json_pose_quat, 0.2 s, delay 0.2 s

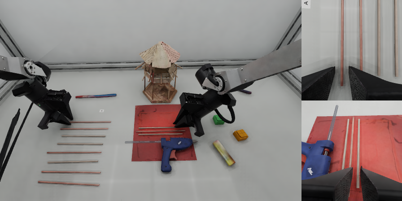R 341 -97 30, 0 59 -81, 100 0 0, 14. L 379 316 13, 0 -26 -96, -100 1 0, 24. Camera 37 -3 475, 69 0 -72, -1 -100 -1
{"right": {"position": [0.341, -0.097, 0.030], "rotation": [0.219, -0.673, -0.673, -0.217], "gripper": 0.014}, "left": {"position": [0.379, 0.316, 0.013], "rotation": [0.094, 0.698, -0.704, 0.095], "gripper": 0.024}}

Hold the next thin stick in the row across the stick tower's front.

{"right": {"position": [0.342, -0.097, 0.031], "rotation": [0.218, -0.671, -0.673, -0.221]}}
